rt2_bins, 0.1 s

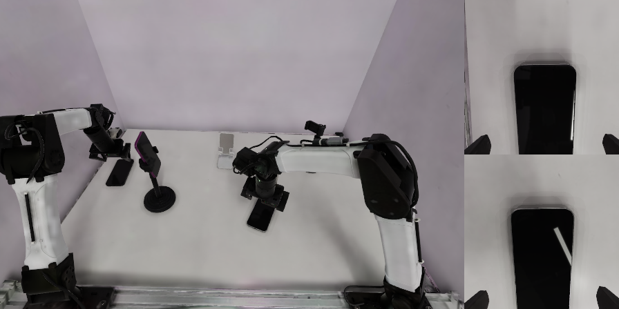R 291 -108 64, 23 -10 -97, -42 -91 0, 94. L 484 463 68, 27 1 -96, 4 -100 0, 92. Camera -171 3 672, 75 0 -66, 1 -100 2

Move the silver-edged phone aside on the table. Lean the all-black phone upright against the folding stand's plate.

0 128 128 128 128 128 128 1 128 128 128 128 128 128 2
